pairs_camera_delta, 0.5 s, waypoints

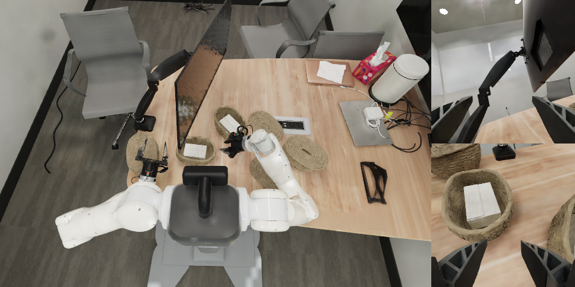R 47 16 1224, -66 8 74, 40 -80 44, 43. L -281 -3 1122, 21 -97 10, 96 22 19, 79. Camera 1204, 1 -46 -89

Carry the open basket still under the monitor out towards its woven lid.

R: position x=-105 y=-55 z=+33 rotation rx=+1.2 ry=-2.6 rz=-6.7 grip=-1
